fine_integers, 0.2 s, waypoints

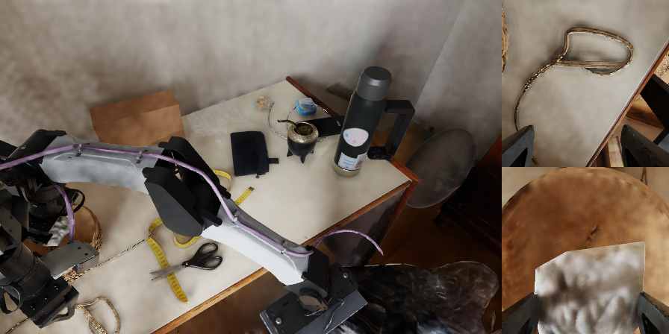R 391 188 131, 23 31 -92, 77 -64 -3, 66. L 218 202 126, -1 0 -100, -93 -38 1, 60. Camera -137 16 712, 57 -36 -74, -52 -85 1
39100,18847,13115,-26330,-12244,-5108,6642,21804,20180,12592,26063,-17494,-105,6018

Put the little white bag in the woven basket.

40426,19300,14982,-26361,-11582,-6256,6102,21804,20180,12592,26048,-17481,-132,6035
